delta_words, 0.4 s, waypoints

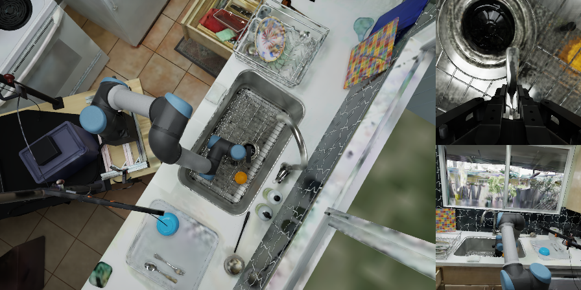R 107 1523 75, 1 100 0, -4 0 -100, 13. Camera 1576, 0 100 9, 100 0 0

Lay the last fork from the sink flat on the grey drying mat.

R left 1 tipaway 0 close 13
